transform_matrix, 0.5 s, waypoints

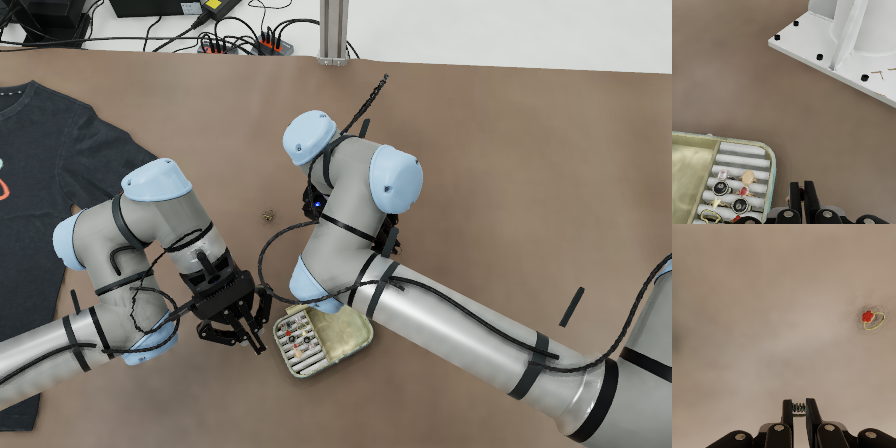R 514 -143 64, -15 -49 -86, 92 -39 6, 13. L 324 81 93, -57 -42 -70, -60 80 1, 7. Camera 211 -28 844, 40 -1 -92, 3 -100 3
right matrix: 0.366 0.919 -0.150 0.514 0.778 -0.390 -0.493 -0.143 -0.511 0.064 -0.857 0.064; gripper: 0.013
left matrix: -0.561 -0.599 -0.572 0.324 -0.427 0.801 -0.419 0.081 0.709 0.010 -0.705 0.093; gripper: 0.007

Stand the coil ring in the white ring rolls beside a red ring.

right matrix: 0.421 0.902 -0.098 0.481 0.793 -0.418 -0.442 -0.139 -0.440 0.108 -0.891 0.089; gripper: 0.000
left matrix: -0.568 -0.585 -0.579 0.323 -0.412 0.811 -0.415 0.074 0.713 0.002 -0.701 0.097; gripper: 0.000
